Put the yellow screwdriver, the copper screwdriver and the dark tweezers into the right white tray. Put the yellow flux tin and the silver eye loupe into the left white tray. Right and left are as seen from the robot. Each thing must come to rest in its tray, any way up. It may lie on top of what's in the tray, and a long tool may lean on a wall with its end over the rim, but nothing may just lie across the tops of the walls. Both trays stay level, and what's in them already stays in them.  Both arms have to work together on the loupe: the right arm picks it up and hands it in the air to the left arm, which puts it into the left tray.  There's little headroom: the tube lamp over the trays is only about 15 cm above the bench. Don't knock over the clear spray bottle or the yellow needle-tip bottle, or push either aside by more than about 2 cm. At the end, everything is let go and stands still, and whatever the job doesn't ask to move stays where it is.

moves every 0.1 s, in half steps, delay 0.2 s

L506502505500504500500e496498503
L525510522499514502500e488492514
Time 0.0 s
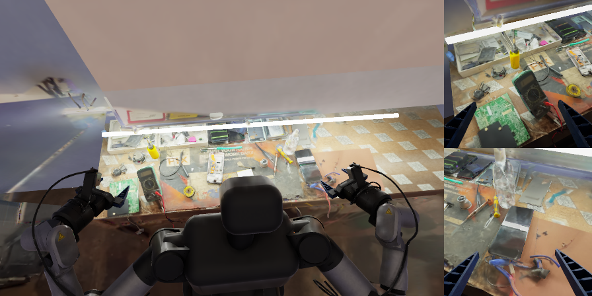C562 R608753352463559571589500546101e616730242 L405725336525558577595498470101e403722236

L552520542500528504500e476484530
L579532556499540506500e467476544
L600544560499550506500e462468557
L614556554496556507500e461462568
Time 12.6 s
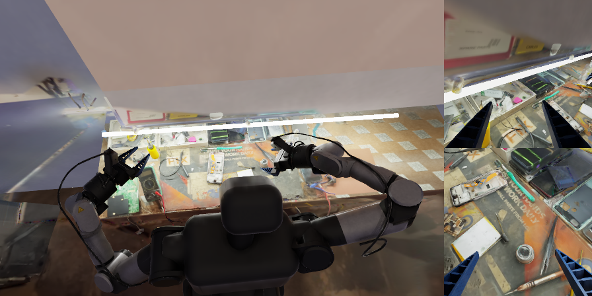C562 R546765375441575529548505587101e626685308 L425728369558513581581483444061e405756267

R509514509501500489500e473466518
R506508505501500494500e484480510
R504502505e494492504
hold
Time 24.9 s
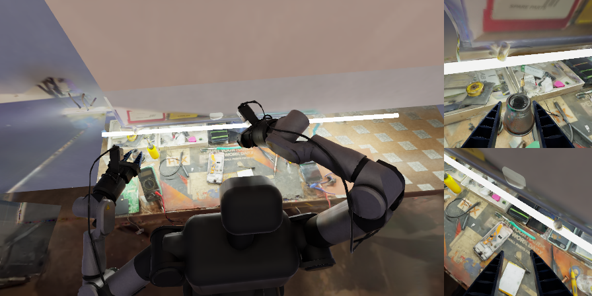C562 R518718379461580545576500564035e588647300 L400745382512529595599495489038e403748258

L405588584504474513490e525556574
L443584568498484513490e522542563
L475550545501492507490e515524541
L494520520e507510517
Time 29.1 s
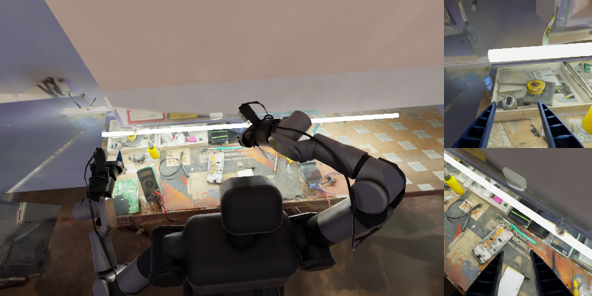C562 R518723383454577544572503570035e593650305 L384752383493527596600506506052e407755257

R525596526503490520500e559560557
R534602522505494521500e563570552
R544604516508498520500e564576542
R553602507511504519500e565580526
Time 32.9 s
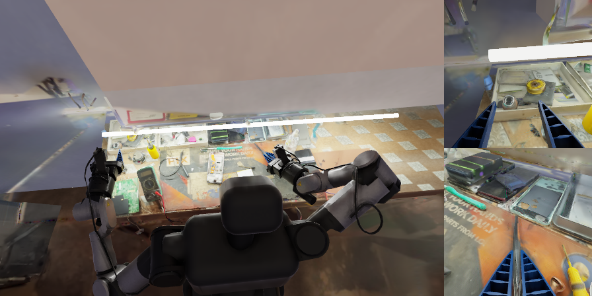C562 R549781390448549570579496562009e621690322 L384752382493527596600506506052e407755257

R507396477504494500491
R495404484508492497491
R487438491508494502491
R487462495505496503491e505494478
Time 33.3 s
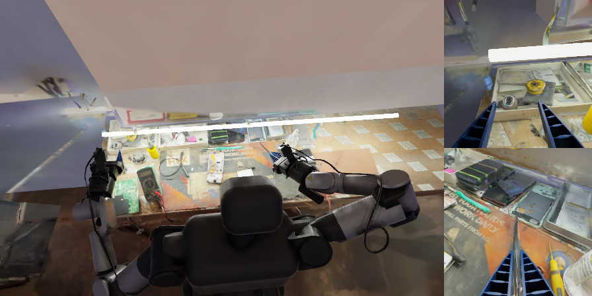C562 R553769386448551569577493563009e627688310 L384752382493527596600506506052e407755257

R487476500
R491488500
R495496497
R495496497
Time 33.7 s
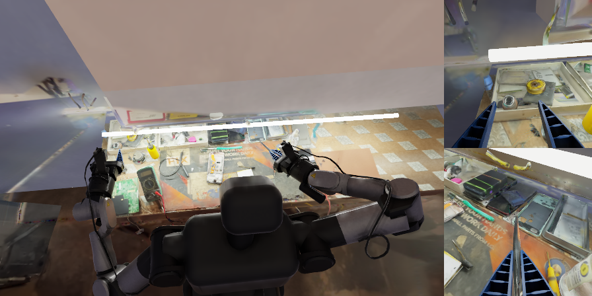C562 R552765385447549569576493564009e628687305 L384752382493527596600506506052e407755257

R494496499
R494496499
hold
hold
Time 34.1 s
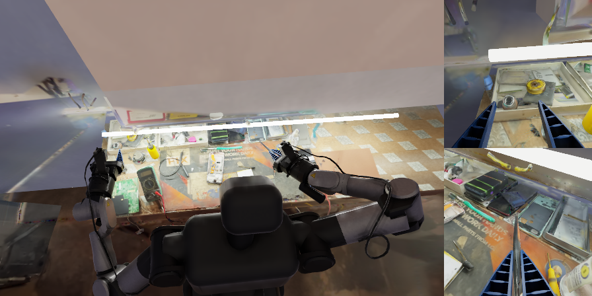C562 R551764385447549569576492564009e628687305 L384752382493527596600506506052e407755257

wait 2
R503496504502502501491e505508496
R509490513506508505491e514528487
R508484524512514511491e523558481
R498488526514514516491e525588481
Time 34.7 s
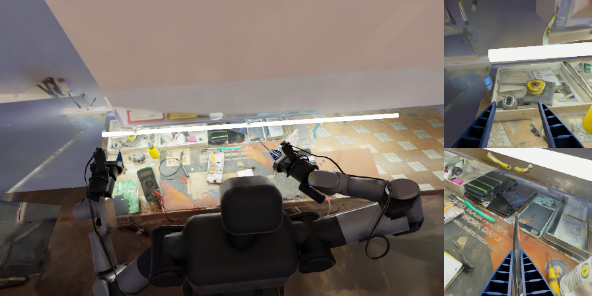C562 R552764386448547571578492562009e630692304 L384752382493527596600506506052e407755257

R474494520511512519491e520608492
R451506513506508519491e508618506
R419512501502498519491e494616524
R402512490499490515491e482602536
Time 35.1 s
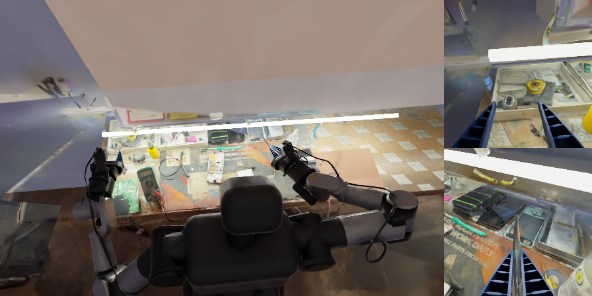C562 R546764390449535579583497555009e632712303 L384752382493527596600506506052e407755257

R409508485500488509491e476578537
R438504489500492504491e482546527
R473502495e491518513
R493498501
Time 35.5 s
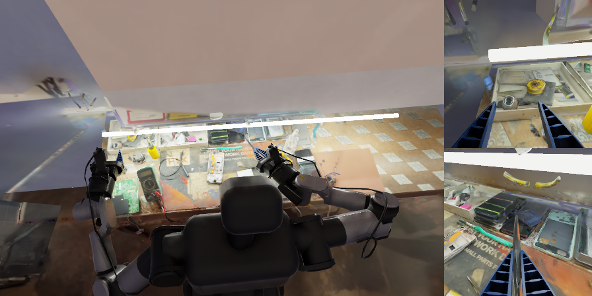C562 R531766388443532575580502560009e630726308 L384752382493527596600506506052e407755257

hold
hold
hold
hold
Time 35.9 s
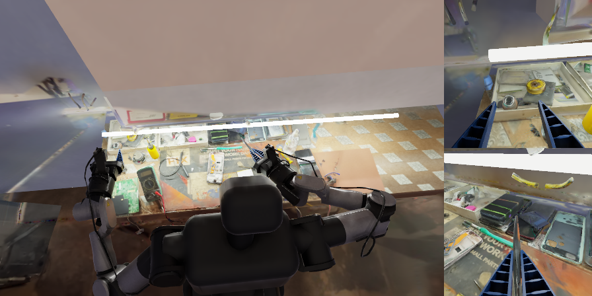C562 R531766388442532575580502560009e629728310 L384752382493527596600506506052e407755257

R500500509499502502491e498506504
R494500529501506503491e487522516
R484498557503512504491e472544537
R466498575500514504491e451558560
R439496581497512505491e431560579
R406494574496508503491e409554595
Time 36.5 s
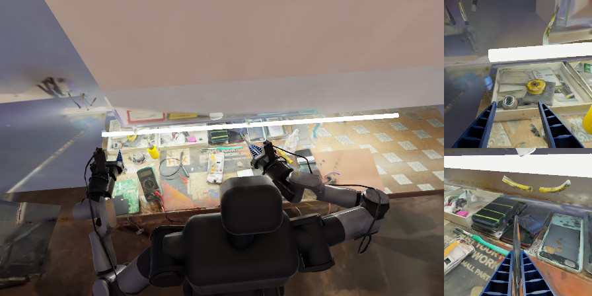C562 R528766397447531579584504554009e622734317 L384752382493527596600506506052e407755257

R377494556492502498491e386540604
R355492534491494491491e374520602
R346488511494488486491e368502592
R350486491496484482491e371486576
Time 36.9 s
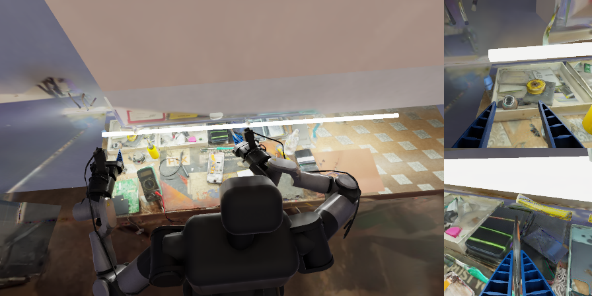C562 R501767408450539577585504553009e600742336 L384752382493527596600506506052e407755257

R370488477497484480491e385478558
R401488474499486484491e410476540
R441492483501492489491e444482521
R479496496e478492509
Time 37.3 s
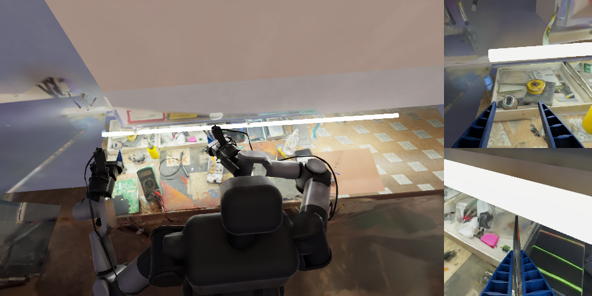C562 R479765404447547571579497561009e582741347 L384752382493527596600506506052e407755257

R496500503
R501502503
hold
hold
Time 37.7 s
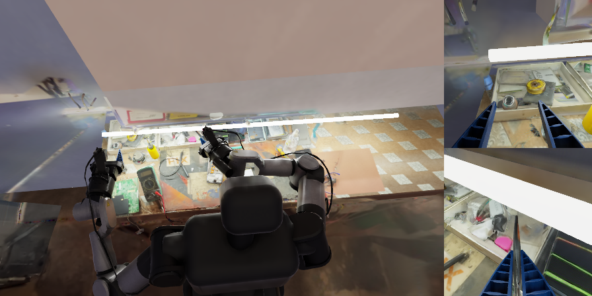C562 R476765404448548571579495561009e576740349 L384752382493527596600506506052e407755257

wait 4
R491506504
R481512506
R475516505
R475516505
R475514505
R475514505
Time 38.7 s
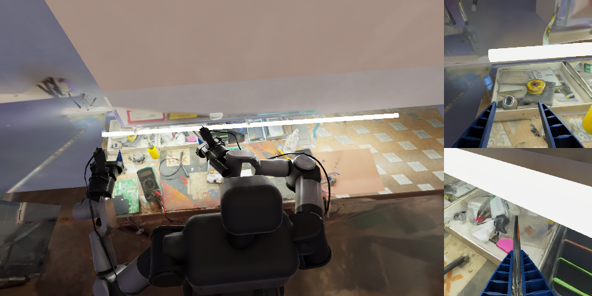C562 R471768405448548571579494562009e572741349 L384752382493527596600506506052e407755257

R478512504
R482512504
R485508503
R492504503499500502519
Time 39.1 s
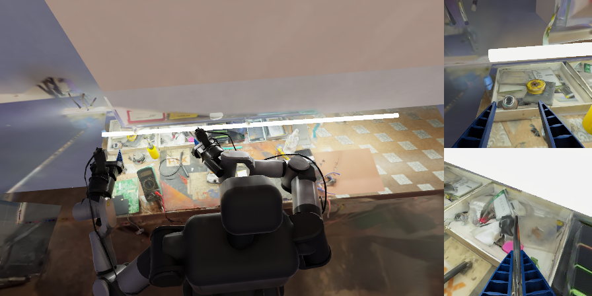C562 R467771406448548571579494562009e568742348 L384752382493527596600506506052e407755257

R497500501499500502519
R501500503500500500515
hold
hold
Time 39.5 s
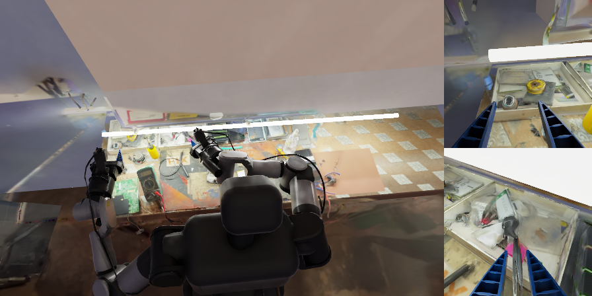C562 R466771406448548571578495562026e568742348 L384752382493527596600506506052e407755257

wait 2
R539474490
R575450480
R566444467491498504500
R545456456482496509500
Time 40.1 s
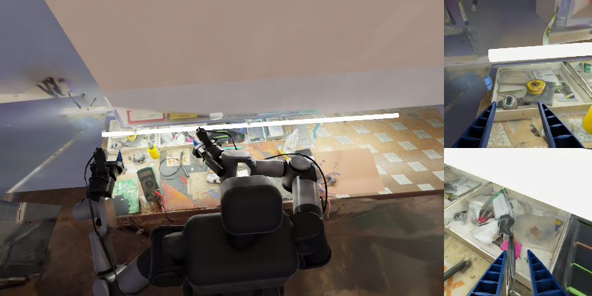C562 R476766403448549570579496562027e575739349 L384752382493527596600506506052e407755257

R536456456481494511500
R538458456481494511500
R522474475490496506500
R506490492
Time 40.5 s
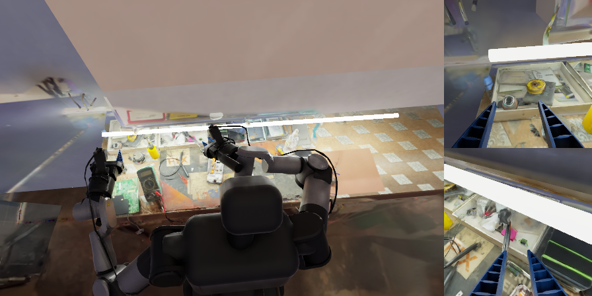C562 R483759395443555561576509564027e584735349 L384752382493527596600506506052e407755257

R498500495
R500500496
R500500496
R498500495
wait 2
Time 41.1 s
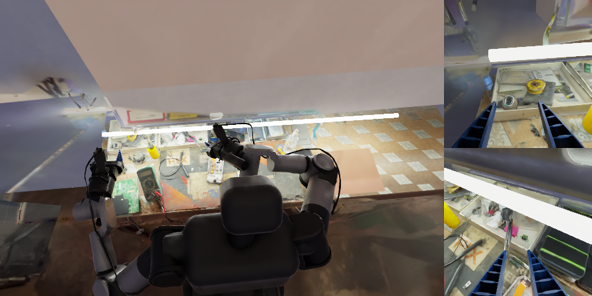C562 R484757395442554560576510564027e587734348 L384752382493527596600506506052e407755257

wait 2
R501502498e500498500
R505510489495502497500e501488503
R514522478489506495500e503474508
R523528469487508491500e503458511
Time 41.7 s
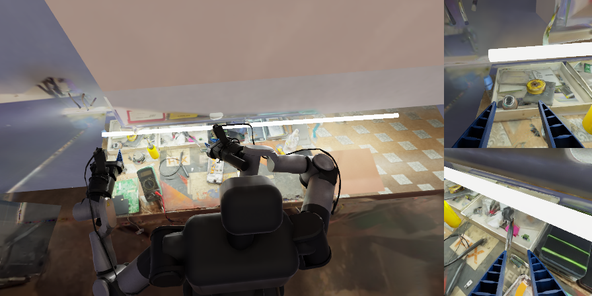C562 R484758394443556560577511563027e587732349 L384752382493527596600506506052e407755257

R538536465485512486500e505446512
R556538466482518482500e507438513
R574540468480524481500e509432509
R594538474483532480500e511426505
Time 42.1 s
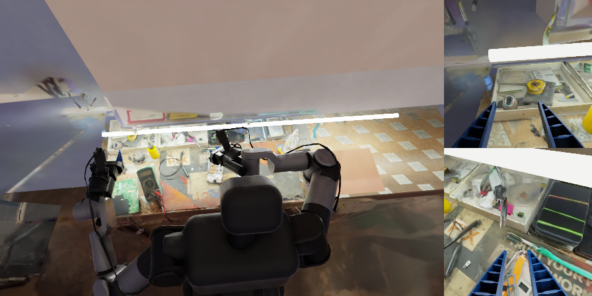C562 R494768385456570556585512551027e589721351 L384752382493527596600506506052e407755257

R614534479487538478500e511422501
R625524483492542476500e513422496
R637512487494546477500e513426491
R639502488497546479500e516428486
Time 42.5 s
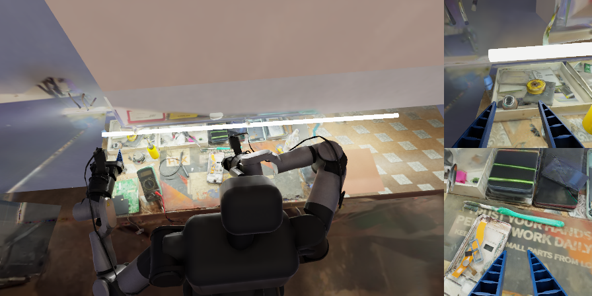C562 R515774381481580557596504526027e591709351 L384752382493527596600506506052e407755257

R635492490503548481500e517434484
R627484488504546484500e514442480
R612480487505540487500e516450481
R593478489508534488500e513460484
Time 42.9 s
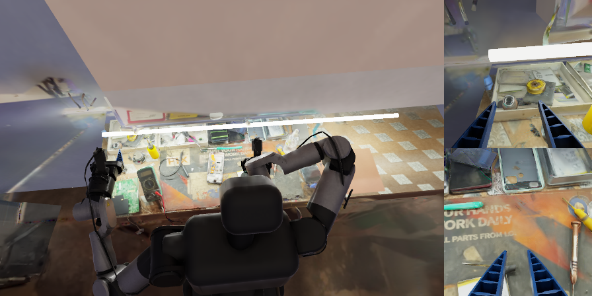C562 R545774377515581557599490488027e594696348 L384752382493527596600506506052e407755257

R568482490506524492500e509472487
R539488495503514495500e506482492
R516494499501506498500e502492496
R504498502
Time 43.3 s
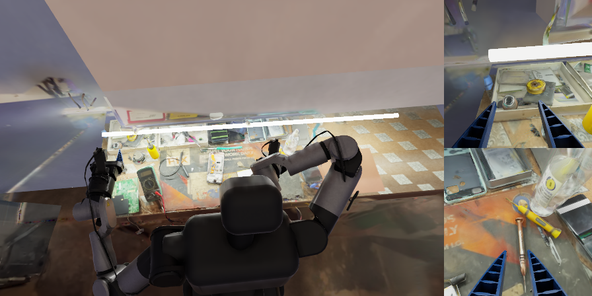C562 R557771375528578556595486473027e596691346 L384752382493527596600506506052e407755257

hold
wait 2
R501510498
R503522495
R504530488498498499500
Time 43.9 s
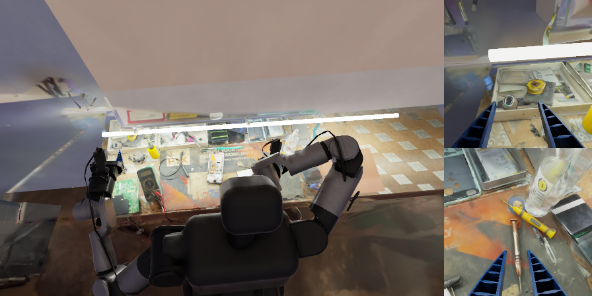C562 R557772376528578556595486472027e596691346 L384752382493527596600506506052e407755257

R504532488e494504504
R504532488497496501500e494504504
R503528490
R505524491
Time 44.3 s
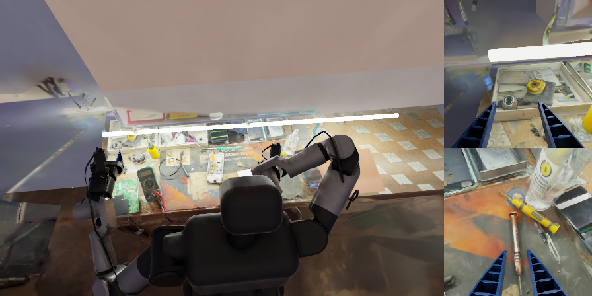C562 R558778374527578556596486474027e595693347 L384752382493527596600506506052e407755257

R502524492
R501520494
R501512494498500499472
R502506496498500499472
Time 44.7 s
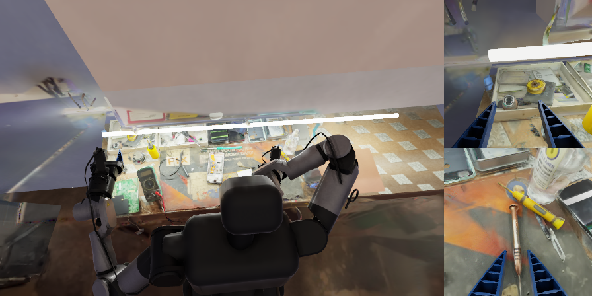C562 R558782373526578556596487474027e594694347 L384752382493527596600506506052e407755257

R502504496498500499485
R501504498498500499491
R501504498498500499491
R501504498500500500491
